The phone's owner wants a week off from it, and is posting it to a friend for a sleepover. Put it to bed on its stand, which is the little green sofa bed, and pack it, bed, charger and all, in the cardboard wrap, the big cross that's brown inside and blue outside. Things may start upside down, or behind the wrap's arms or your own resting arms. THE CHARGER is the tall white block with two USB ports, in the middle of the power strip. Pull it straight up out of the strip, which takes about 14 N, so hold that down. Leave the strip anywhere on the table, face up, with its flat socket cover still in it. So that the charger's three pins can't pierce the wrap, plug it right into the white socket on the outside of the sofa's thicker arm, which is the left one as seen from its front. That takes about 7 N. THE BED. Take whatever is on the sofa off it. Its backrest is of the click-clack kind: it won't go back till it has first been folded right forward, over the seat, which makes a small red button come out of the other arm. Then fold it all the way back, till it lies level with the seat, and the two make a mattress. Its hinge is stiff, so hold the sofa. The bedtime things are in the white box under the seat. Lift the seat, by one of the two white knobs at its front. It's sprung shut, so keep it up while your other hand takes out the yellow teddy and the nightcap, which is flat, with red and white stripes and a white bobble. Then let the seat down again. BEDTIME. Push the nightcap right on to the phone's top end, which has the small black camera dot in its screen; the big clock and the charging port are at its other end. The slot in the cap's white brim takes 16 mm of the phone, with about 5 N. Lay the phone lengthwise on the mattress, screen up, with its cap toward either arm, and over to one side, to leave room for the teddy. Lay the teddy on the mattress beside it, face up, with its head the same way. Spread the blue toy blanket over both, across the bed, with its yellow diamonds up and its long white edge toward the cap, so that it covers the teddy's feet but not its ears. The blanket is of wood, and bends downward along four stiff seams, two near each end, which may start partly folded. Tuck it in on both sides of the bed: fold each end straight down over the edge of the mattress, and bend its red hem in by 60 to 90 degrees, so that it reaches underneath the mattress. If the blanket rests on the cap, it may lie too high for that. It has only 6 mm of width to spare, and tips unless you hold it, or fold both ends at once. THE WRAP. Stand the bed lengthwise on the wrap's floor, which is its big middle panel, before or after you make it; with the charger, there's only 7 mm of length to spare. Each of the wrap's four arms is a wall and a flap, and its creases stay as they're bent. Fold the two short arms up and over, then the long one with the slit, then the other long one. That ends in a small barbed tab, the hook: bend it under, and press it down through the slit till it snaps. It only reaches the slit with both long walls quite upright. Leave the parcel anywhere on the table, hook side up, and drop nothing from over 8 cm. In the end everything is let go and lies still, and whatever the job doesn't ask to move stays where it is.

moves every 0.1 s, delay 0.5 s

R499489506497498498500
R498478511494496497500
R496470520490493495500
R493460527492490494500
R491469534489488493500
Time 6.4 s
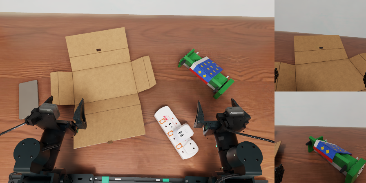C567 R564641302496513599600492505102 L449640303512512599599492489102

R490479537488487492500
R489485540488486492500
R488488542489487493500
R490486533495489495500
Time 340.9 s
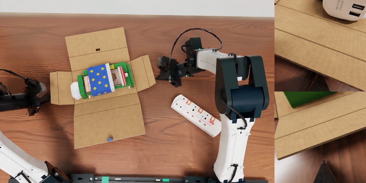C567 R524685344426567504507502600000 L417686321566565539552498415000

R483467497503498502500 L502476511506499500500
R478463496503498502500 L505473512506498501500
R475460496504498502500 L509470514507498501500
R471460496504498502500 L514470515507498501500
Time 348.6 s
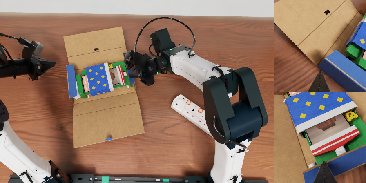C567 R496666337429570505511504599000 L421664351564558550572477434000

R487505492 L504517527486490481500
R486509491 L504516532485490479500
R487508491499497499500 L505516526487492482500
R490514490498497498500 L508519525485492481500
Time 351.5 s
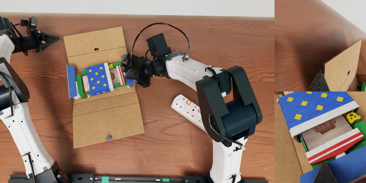C567 R493670338428569508513502599000 L417670385571544555563425479000

R498512495498499497500 L507523497495501498500
R498512495498499497500 L506520498496500498500
R498512495498499497500 L503512499
R498512495498499497500 L500505499
R498512495498499497500 L500504497
R498512495498499497500 L500504498
R498512495498499497500 L500504497
R498512495498499497500 L500504497
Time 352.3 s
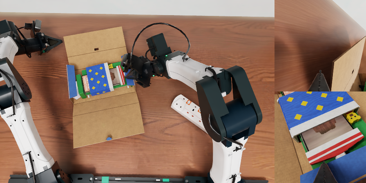C567 R493670338428569508513502599000 L418675385572544553561423481000

R498512495498499497500 L500505497
R498512495498499497500 L500505497
R498512495498499497500 L500504497
R498512495498499497500 L500504497
R498512495498499497500 L500504497
R498512495498499497500 L500504497
R498512495498499497500 L508511500497500498500
R498512495498499497500 L516518503495500497500
R498512495498499497500 L523521507495500496500
R498512495498499497500 L526521509495500496500
R498512495498499497500 L517514505495499497500
R498512495498499497500 L507508501496499498500
R498512495498499497500 L504496491498501500500
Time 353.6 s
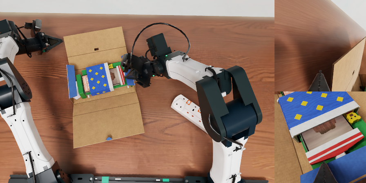C567 R493670338428569508513502599000 L420675386572544554561424480000

R498512495498499497500 L506486485500504503500
R498512495498499497500 L507478482502506505500
R498512495498499497500 L505461486509508509500
R498512495498499497500 L503450487516510513500
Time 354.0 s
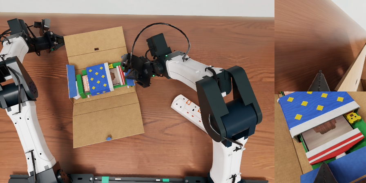C567 R493670338428569508513502599000 L425678390573543553560423480000

R498512495498499497500 L504448483520512514500
R498512495498499497500 L506450480522513515500
R498512495498499497500 L506452478523513515500
R498512495498499497500 L506456476521513514500
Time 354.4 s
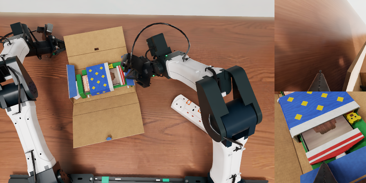C567 R493670338428569508513502599000 L427680384575547547560422482000

R498512495498499497500 L507459474519514513500
R498512495498499497500 L507462473518514512500
R498512495498499497500 L507463473518514512500
R498512495498499497500 L507467472514512510500
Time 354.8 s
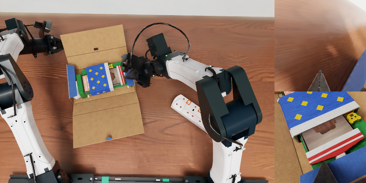C567 R493670338428569508513502599000 L429671378574550545567435464000

R498512495498499497500 L507470472509511508500
R498512495498499497500 L508473471506509506500
R498512495498499497500 L508475471505508506500
R498512495498499497500 L512477465503507507500
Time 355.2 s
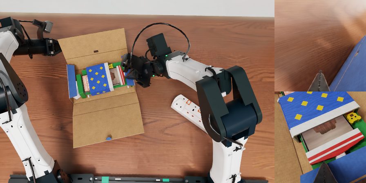C567 R493670338428569508513502599000 L431665369573554542568449447000

R498512495498499497500 L515478460502506508500
R498512495498499497500 L512481470502504506500
R498512495498499497500 L511489474501503505500
R498512495498500497500 L511500474498501505500
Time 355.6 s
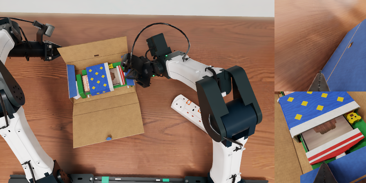C567 R493670338428569508513502599000 L433661361574557535565454439000

R498512495498500497500 L511507469496500505500
R498512495498500497500 L511507469496500506500
R498497493500499498500 L510509472495499505500
R497482491501499500500 L507513475494498505500
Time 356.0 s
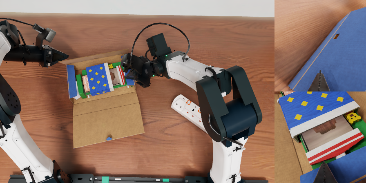C567 R493670338428569508513502599000 L436657352572561533564458436000

R496468489503498501500 L506518475493497505500
R496468490503498501500 L504514479493498504500
R492460489510498498540 L503523482491496504500
R489455486515498494540 L501532485490495505500
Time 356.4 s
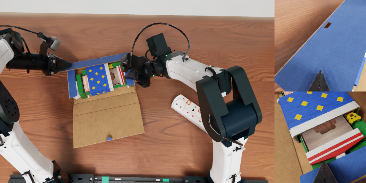C567 R493670338428569508513502599000 L440660344570564530565459436000

R489459488514498495525 L501529486490495505500
R487464489516498492500 L499518489491496505500
R488473488518499488500 L498511492493498504500
R486477487521499485500 L498510493495498504500
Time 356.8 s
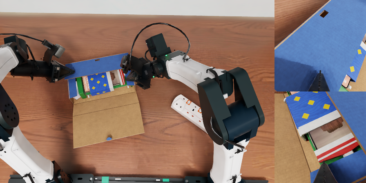C567 R493668334430571506512504599016 L441665340569566529567458439000

R484475487523499484500 L497509493495499504500
R486476492524500484500 L497509493495499503500
R487478495525501485500 L497509493496499503500
R488485497525501484500 L497509494496499504500
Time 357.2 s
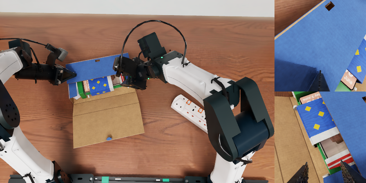C567 R488662329437577512509492599041 L442669339567569529569457442000

R487490497525501484500 L497509493496499503500
R486491499526501485500 L497509493495499503500
R487494500526502485500 L498509493495499503500
R487498501525502485500 L497509494496499504500
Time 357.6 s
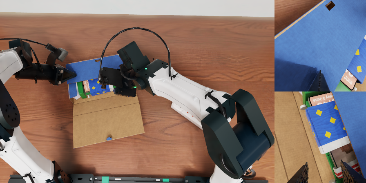C567 R481661323451583525503473596041 L442669339567569529569457442000

R487503502525503485500 L497509494496499504500
R486506504525503485500 L497509493496499503500
R484504505526504486500 L497509493496499503500
R487508506526504488500 L497509493495499503500
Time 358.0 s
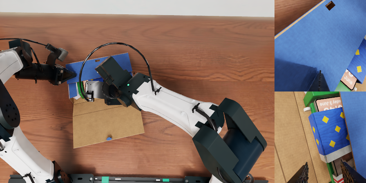C567 R474662320462582542495453588041 L442669339567569529569457442000

R490507508525504491500 L498509493495499503500
R498503507519504492500 L497509494496499503500
R505505506516504494500 L497509494496499504500
R504503507514503497500 L497509493496499503500
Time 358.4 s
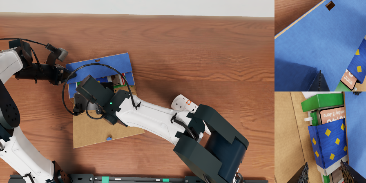C567 R468667318474575560487435575041 L442669339567569529569457442000

R503504505513502498500 L497509493495499503500
R503503503510501497500 L497509493495499503500
R502502501508501498500 L497509494496499504500
R501500502508501499500 L497509494496499504500
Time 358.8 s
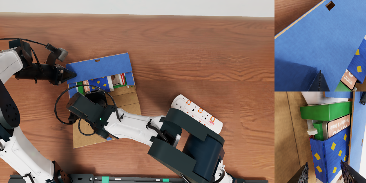C567 R464672320479563575485422561041 L442669339567569529569457442000

R500500502508501500500 L497509494496499503500
R501502501507501499500 L497509493495499503500
R501501500506500498500 L497509493495499503500
R501499499504500498500 L497509494496499503500
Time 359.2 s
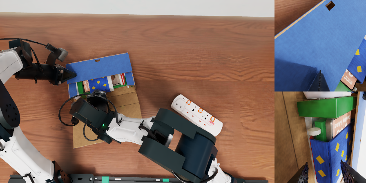C567 R465676321480556581486417554041 L442669339567569529569457442000

R501498498503500498500 L497509494496499504500
R500498498502500498500 L497509494496499504500
R500498498 L497509493496499503500
R500498498 L497509493496499503500
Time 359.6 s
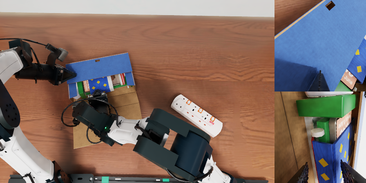C567 R465677322479550584488413549041 L442669339567569529569457442000

R500498498 L497509493495499503500
R500498498 L497509493495499503500
R500498498 L497509494496499503500
R500498499 L497509494496499503500
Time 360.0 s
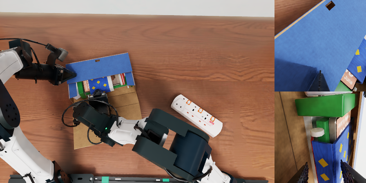C567 R465677322480550584488413548041 L442669339567569529569457442000

R499498499 L497509494496499503500
L497509493496499503500
L497509493496499503500
L497509493496499503500
L497509493496499503500
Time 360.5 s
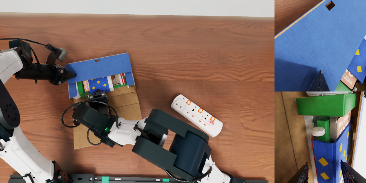C567 R465677322480549585486413547041 L442669339567569529569457442000

L497509493495499503500
L498509493495499503500
L497509494496499503500
L497509494496499503500
L497509494496499503500
L497509493496499503500
L497509493496499503500
L498509493495499503500
L498509493495499503500
L497509493496499503500
L497509494496499503500
R500498502503500501510 L497509493496499503500
R500497504506500502510 L497509493496499503500
R502500505508500501505 L497509493495499503500
R506507505508501498500 L498509493495499503500
R508512504507502497500 L497509494496499503500
R508513503507502496500 L497509494496499503500
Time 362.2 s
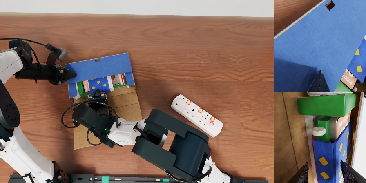C567 R464676322480548585487412546046 L442669339567569529569457442000

R507514502506502496500 L497509494496499503500
R508517501505501495500 L497509493496499503500
R508516501503501495500 L497509493496499503500
R508514500501501495500 L498509493495499503500
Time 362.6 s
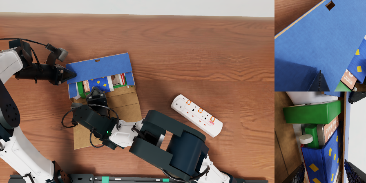C567 R463675323477538589493408538050 L442669339567569529569457442000

R508512500500501495500 L497509493495499503500
R508512501500501495500 L497509493496499503500
R508512501499501495500 L497509494496499504500
R508512501499501495500 L497509494496499503500
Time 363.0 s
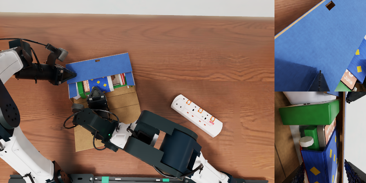C567 R463676324477532592494405531050 L442669339567569529569457442000

R508511501499501496500 L497509493495499503500
R508511501499501496500 L498509493495499503500
R508511501499501496500 L497509494496499503500
R508511501499501496500 L497509494496499503500
R508512501499501496500 L497509494496499503500
R507511501499501496500 L497509494496499503500
R506508501500501496500 L497509493496499503500
R505506501500501497500 L497509493496499503500
R505506501500501497500 L497509493495499503500
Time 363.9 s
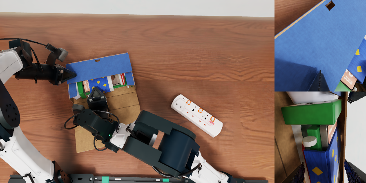C567 R463676324477531592494405531050 L442669339567569529569457442000

R505506501 L497509493495499503500
R505506502 L497509494496499503500
R505506501 L497509494496499504500
R505506501 L497509494496499503500
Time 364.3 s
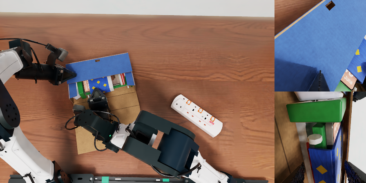C567 R463677324478532592492405531050 L442669339567569529569457442000

R505506501 L497509493496499503500
R505506501 L498509493496499503500
R505506501 L497509493495499503500
R504505501 L497509493495499503500
R503502501 L497509494496499503500
L497509494496499503500
L497509494496499503500
L497509493496499503500
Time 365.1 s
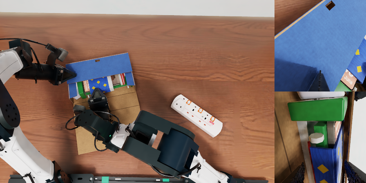C567 R464678323478532592492405531050 L442669339567569529569457442000

L497509493496499503500
R498495506501499502500 L497509493495499503500
R496490510502498503500 L497509493496499503500
R494489512502498503500 L497509494496499503500
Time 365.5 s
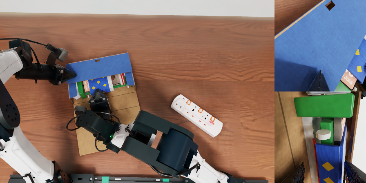C567 R464679323479533592490406531050 L442669339567569529569457442000

R493489512502499504500 L497509493496499503500
R492491508501499504500 L497509493496499503500
R491494505500498504500 L497509493496499503500
R492496505500499503500 L497509493495499503500
R493498504 L498509493496499503500
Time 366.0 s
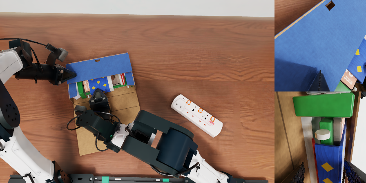C567 R465679325479532592489405530050 L442669339567569529569457442000

R493498504 L497509494496499503500
R492496504500499503500 L497509493496499503500
R492494504500499503500 L497509493495499503500
R492494504500499503500 L498509493495499503500
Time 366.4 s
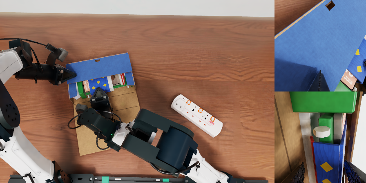C567 R465679325479532593489405530050 L442669339567569529569457442000

R492494504500499503488 L497509494496499503500
R492494505500499503488 L497509494496499503500
R492495504500498503492 L497509494496499503500
R494498503 L497509493496499503500
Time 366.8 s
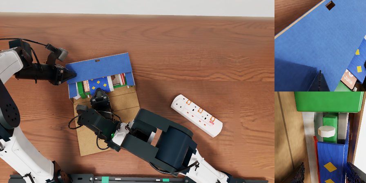C567 R466680325479532592488405530050 L442669339567569529569457442000

R494498503 L497509493496499503500
R494498503 L497509493496499503500
R494498502499498502494 L497509493496499503500
R494498503499498502494 L497509493495499503500
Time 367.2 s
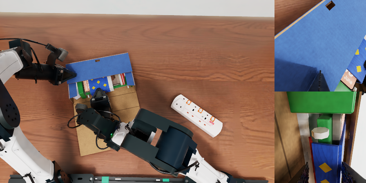C567 R465679326480531593489405529039 L442669339567569529569457442000

R494499502499498502500 L498509493496499503500
R495500502499498502500 L498508494496499503500
R495500502499498502500 L498507494496499502500
R495500502499498502500 L498507494497499502500
R495500501499498502500 L498507494497499502500
R495500502499498502500 L499507494497499502500
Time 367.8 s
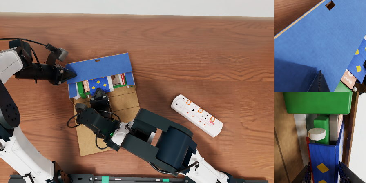C567 R465678326480530593490405529034 L442669339566570528570457442000

R495501502499498502500 L499507494497499502500
R495500501499498502500 L499507494497499502500
R495501501499498502500 L499506494497499502500
R495500501499498502500 L499506494497499501500
R495501502499498501500 L499506494497499501500
R495501501499498502500 L499506494497500501500
R495500502499498502500 L499506494497500501500
R495501501499498501500 L499506494
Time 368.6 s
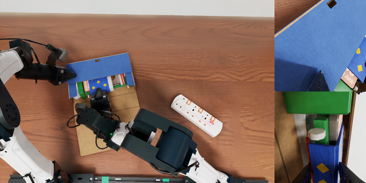C567 R465678326480530593490405529034 L442670339566570528570457443000

R495500501499498502500 L499506495
R495500501499498502500 L499506495
R495501501499498501500 L499506495
R495501501499498502500 L499506495
R495500501499498502500 L499506495
R495500502499498502500 L499506495
R495501502499498501500 L499506495
R495501501499498501500 L499506495
R495500502499498502500 L499506495
R495500501499498502500 L499506495
R495501501499498502500 L499506495
R495501501499498502500 L499506495
R495501501499498501500 L499506495
R495500501499498501500 L499506495497499501500
R495500501499498502500 L499506495
R495500502499498502500 L499506494497499501500
R495501501499498502500 L499506494
R495501501499498502500 L499506494
R495501501499498501500 L499506494
R495501501499498501500 L499506494
R495500502499498502500 L499506494
R495500502499498502500 L499506494
R495501501499498502500 L499506494
R495500501499498502500 L499506494
R495500502499498501491 L499506494
R495501501499498501491 L499506494
R495501501499497501493 L499506494
R495501501499498501494 L499506494
R495501501499498501494 L499506494
R495501501499498501504 L499506494
R495501501499498501500 L499506494
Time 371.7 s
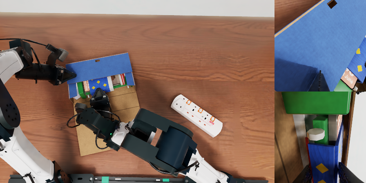C567 R465678326480530593490405529032 L442670339566570528570457443000

R495501501499497501500 L499506494
R495501501499498501500 L499506494
R495501501 L499506494
R495501501 L499506494
R496501500 L499506494
R496501500 L499506494
R496501500 L499506494
R496501500 L499506494
R496501500 L499506494
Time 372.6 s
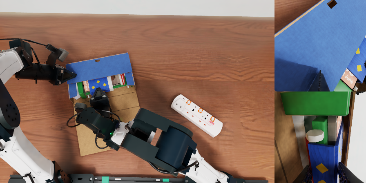C567 R465678326480530593490405529032 L442670339566570528570457443000

R496501500 L499506494
R497501500 L499506494
R497501499 L499506494
R497501499 L499506494
R498501499 L499506494
R498501499 L499506494
R498501499 L499506494
R498501499 L499506494
